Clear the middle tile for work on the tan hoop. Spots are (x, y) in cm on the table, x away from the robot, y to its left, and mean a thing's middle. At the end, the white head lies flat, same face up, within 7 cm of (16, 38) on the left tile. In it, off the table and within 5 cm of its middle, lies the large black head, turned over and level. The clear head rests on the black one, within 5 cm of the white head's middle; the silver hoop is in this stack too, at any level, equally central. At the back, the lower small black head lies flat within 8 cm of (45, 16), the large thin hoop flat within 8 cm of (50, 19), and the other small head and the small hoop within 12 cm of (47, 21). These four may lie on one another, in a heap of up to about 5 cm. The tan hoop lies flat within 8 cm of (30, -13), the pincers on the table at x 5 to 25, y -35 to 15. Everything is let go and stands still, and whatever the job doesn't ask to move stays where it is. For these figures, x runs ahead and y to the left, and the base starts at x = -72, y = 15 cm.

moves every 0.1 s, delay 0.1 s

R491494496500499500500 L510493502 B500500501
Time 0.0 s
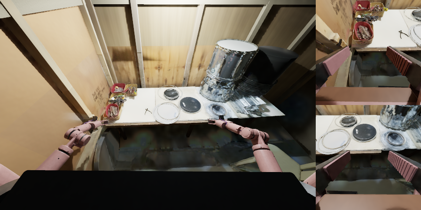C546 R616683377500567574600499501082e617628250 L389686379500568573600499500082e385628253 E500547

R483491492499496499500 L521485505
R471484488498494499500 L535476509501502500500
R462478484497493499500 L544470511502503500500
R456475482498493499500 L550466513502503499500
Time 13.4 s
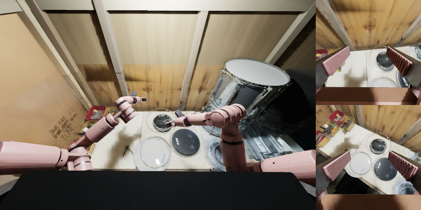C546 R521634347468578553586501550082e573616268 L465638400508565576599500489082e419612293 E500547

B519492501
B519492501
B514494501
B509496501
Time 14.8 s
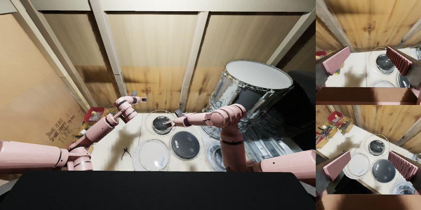C546 R519635345468578553586501551082e571618266 L462639399508565576599500490082e417613291 E500547

R500518500e501517499 L500518501e499517499
R501518499e499518500 L500517500e500518501
R500518500e499520501 L500518500e500520500
R500518500e500518501 L500518500e500519500
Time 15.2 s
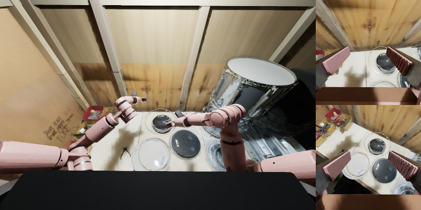C547 R522633344468579553586500552082e575615266 L465637397507565576600500491082e420610290 E500547

R500518500e500518500 L500518500e500518500
R500518500e500518500 L500518500e500518500
R500518500e500518500 L500518500e500518500
R500518500e500518500 L500518500e500518500
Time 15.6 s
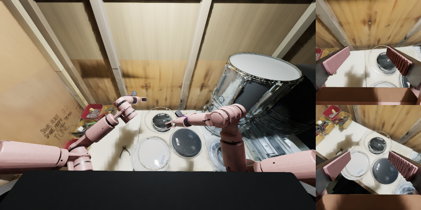C546 R525635349468579553586500551082e577616271 L468638403508565576599500490082e423612296 E500547

R500518500e500518500 L500518500e500518500
R500518500e500518500 L500518500e500518500
R500518500e500518500 L500518500e500518500
R500518500e500518500 L500518500e500518500
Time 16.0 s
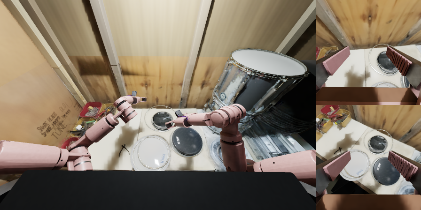C546 R521636349468579553586500551082e574618270 L464639402507565576600500491082e420613294 E500547

R500518500e499518500 L500518500e500518500
R500518500e500518500 L500518500e500518500
R500518500e500518500 L500518500e500518499
R500518500e500517500 L500518500e500518500
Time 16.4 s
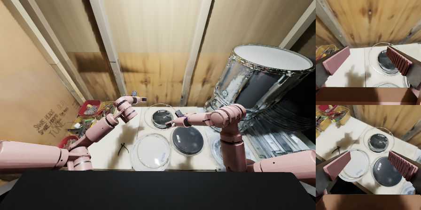C547 R524634347468579553585500552082e578616269 L467638400507565576600500491082e423611292 E500547

R500518500e500518500 L500518500e499518500
R500518500e500518500 L500518500e499518500
R500518500e500518500 L500519500e500518499
R500518500e500518500 L500518500e500518499
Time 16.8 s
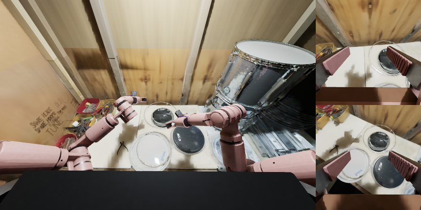C546 R518637345468579553586500551082e570619266 L462641399508565576599500489082e416614292 E500547

R500518500e500518500 L500518500e500518500
R500518500e500518500 L500518500e499518500
R500518500e500518500 L500518500e499518500
R500518500e500518500 L500518500e500518500
